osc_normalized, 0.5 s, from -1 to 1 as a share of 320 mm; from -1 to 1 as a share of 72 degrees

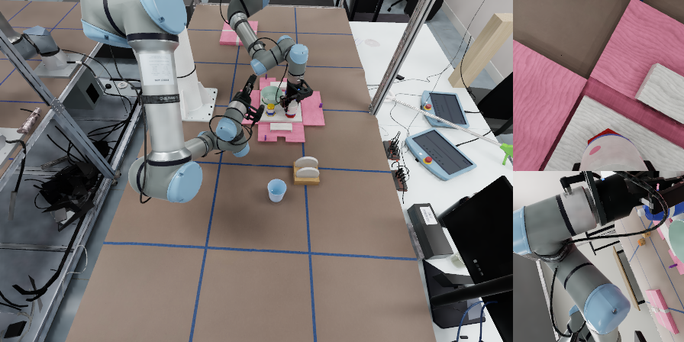R 341 -159 283, 27 96 0, -33 9 -94, 57. L 535 -78 67, 0 0 -100, -86 -52 0, 63. Camera 401 -1120 1004, -2 56 -83, 100 4 0

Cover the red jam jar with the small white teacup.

[0.000, 0.000, 0.000, 0.000, 0.000, 0.000, -0.32, -0.001, 0.000, -0.045, 0.000, 0.000, 0.000, 0.50]
